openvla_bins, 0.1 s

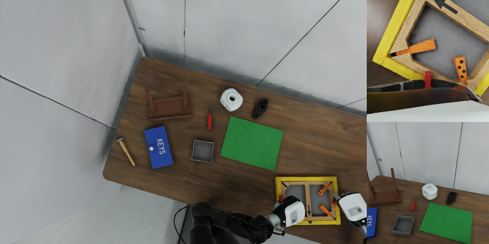R 648 334 1145, -8 17 98, -51 -86 10, 9, tips -52 138 168, -49 165 164, -38 120 98, -57 127 97, -78 130 93. L 412 330 1115, 1 -2 100, 100 6 -1, 19, tips 60 132 170, 56 172 163, 42 123 105, 60 125 99, 80 126 100. Camera 1218, 0 -15 -99

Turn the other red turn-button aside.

128 128 128 128 126 114 0 128 128 128 128 128 128 128 128 128 128 128 128 128 128 128 128 128 128 128 128 128 64 128 128 128 128 128 128 128 128 128 128 128 128 128 128 128
